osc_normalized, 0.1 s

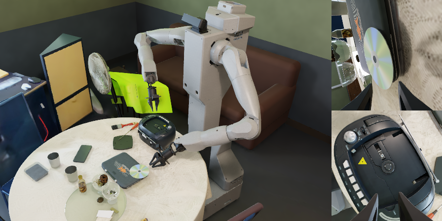R 360 -106 224, 17 49 -86, 95 -32 1, 25. L 564 192 59, 83 -20 -51, -50 12 -86, 32. Camera 1220 1334 1364, -46 -69 -56, -83 55 0

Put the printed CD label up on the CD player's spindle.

[0.000, 0.000, 0.000, 0.000, 0.000, 0.000, 0.47, 0.000, 0.000, 0.000, 0.000, 0.000, 0.000, 0.33]
